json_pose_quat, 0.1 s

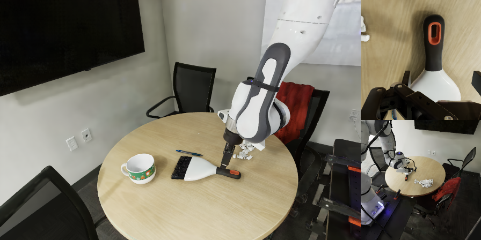R 540 -11 87, 24 5 -97, -22 97 0, 88. Camera 296 573 640, 53 -69 -49, -82 -56 -10
{"arm": {"position": [0.540, -0.011, 0.087], "rotation": [0.121, -0.112, 0.986, 0.012], "gripper": 0.088}}

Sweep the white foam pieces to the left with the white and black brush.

{"arm": {"position": [0.545, -0.012, 0.087], "rotation": [0.126, -0.114, 0.985, 0.013]}}
